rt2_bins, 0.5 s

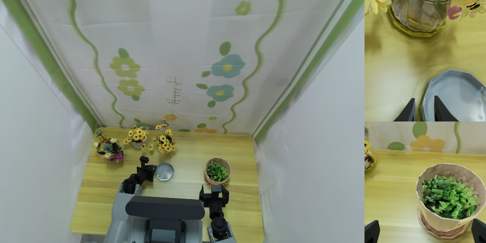R 337 -185 206, 90 6 -44, 7 -100 0, 89. L 471 127 49, 68 -43 -59, -30 -90 31, 18. Camera 64 -33 1323, 49 1 -87, 5 -100 2

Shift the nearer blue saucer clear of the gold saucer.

0 128 128 128 128 128 128 0 129 128 127 128 128 128 200
